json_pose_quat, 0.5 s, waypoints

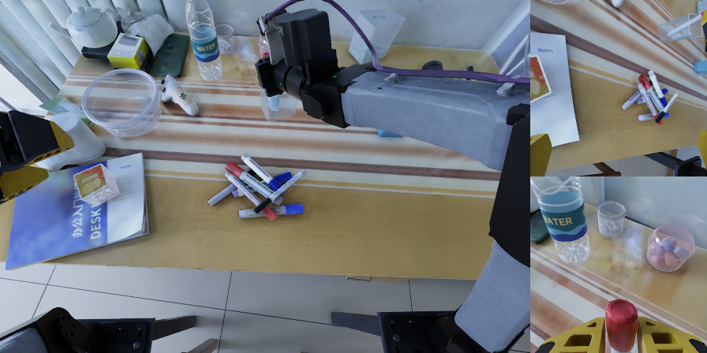R 506 -13 146, 81 34 -48, 42 -91 5, 16. L 247 303 217, 50 -52 -70, 13 -75 65, 93. Camera 56 10 545, 43 -2 -90, -2 -100 1
{"right": {"position": [0.506, -0.013, 0.146], "rotation": [0.088, -0.838, -0.196, -0.502], "gripper": 0.016}, "left": {"position": [0.247, 0.303, 0.217], "rotation": [0.321, 0.909, 0.151, 0.221], "gripper": 0.093}}

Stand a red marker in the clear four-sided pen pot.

{"right": {"position": [0.503, -0.009, 0.130], "rotation": [0.089, -0.844, -0.201, -0.489], "gripper": 0.000}, "left": {"position": [0.247, 0.302, 0.217], "rotation": [0.321, 0.909, 0.150, 0.221]}}
